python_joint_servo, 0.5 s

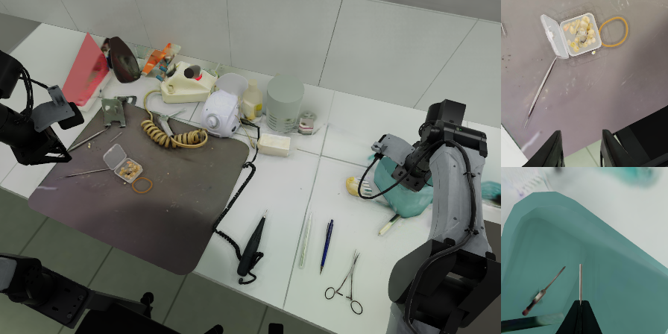R joints 0 147 141 -68 5 -71, 557 -350 66, 27 -9 -96, 90 -32 29, 2. L joints 13 77 76 -78 10 40, 254 368 193, 21 -13 -97, -47 -88 1, 26. Camera 101 -119 720, 45 18 -88, 38 -93 0
right.servo_j([0.004, 2.567, 2.466, -1.195, 0.088, -1.239])
right.gripper.move(0.002)
left.servo_j([0.222, 1.351, 1.321, -1.355, 0.171, 0.693])
left.gripper.move(0.026)

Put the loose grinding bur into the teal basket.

right.servo_j([0.001, 2.579, 2.470, -1.203, 0.085, -1.250])
right.gripper.move(0.017)
